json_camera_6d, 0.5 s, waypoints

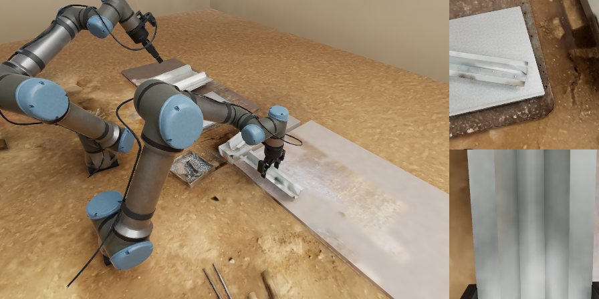R 201 102 1173, 0 76 65, 77 -41 49, 78. L -304 -418 1210, 43 52 74, 46 59 -67, 87. Camera 909, 1 -76 -65
{"right": {"position": [0.201, 0.102, 1.173], "rotation": [-0.636, -0.501, 0.587, 0.771, -0.410, 0.487], "gripper": 0.078}, "left": {"position": [-0.304, -0.418, 1.210], "rotation": [0.780, -0.625, -0.016, 0.455, 0.585, -0.671], "gripper": 0.087}}

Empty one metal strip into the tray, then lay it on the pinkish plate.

{"right": {"position": [0.231, 0.115, 1.197], "rotation": [-0.627, -0.506, 0.593, 0.779, -0.402, 0.481], "gripper": 0.038}, "left": {"position": [-0.304, -0.418, 1.210], "rotation": [0.780, -0.625, -0.016, 0.455, 0.585, -0.671], "gripper": 0.087}}
